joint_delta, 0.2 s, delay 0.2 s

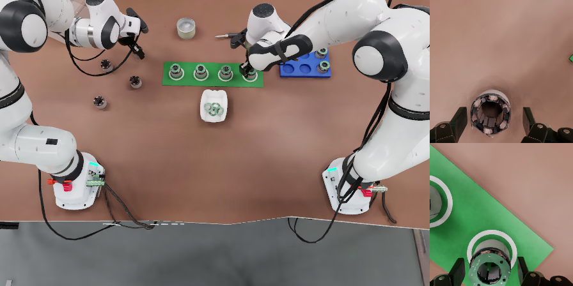R joints 24 29 14 -118 -11 144 6, 451 -158 37, 0 -1 -100, 67 -74 0, 64. L joints -6 25 -11 -131 -5 163 38, 540 351 32, 11 -15 -98, -75 -67 1, 64. Camera -238 3 1142, 31 -1 -95, 2 -100 1

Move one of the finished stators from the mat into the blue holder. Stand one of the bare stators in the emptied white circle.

R503500498500500502502501 L492516510518514496495499
